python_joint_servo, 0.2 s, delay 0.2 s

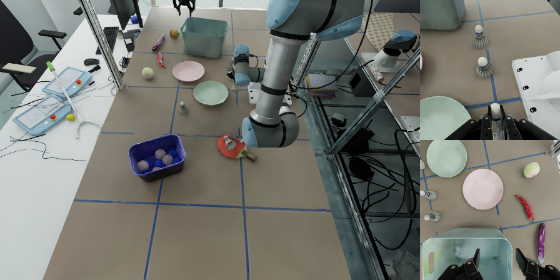R joints 63 -57 110 -119 128 -44, 558 -346 316, 0 -1 -100, 98 -19 0, 70. L joints -12 -117 -106 -117 -103 13, 213 13 93, -5 -42 -91, -99 16 -2, 18. Camera 369 1119 988, 0 -58 -82, -100 -2 1
right.servo_j([1.104, -0.996, 1.916, -2.076, 2.236, -0.761])
right.gripper.move(0.070)
left.servo_j([-0.209, -2.040, -1.855, -2.036, -1.794, 0.220])
left.gripper.move(0.018)

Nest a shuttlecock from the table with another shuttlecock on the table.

left.servo_j([-0.250, -2.060, -1.692, -2.570, -1.960, 0.138])
left.gripper.move(0.000)
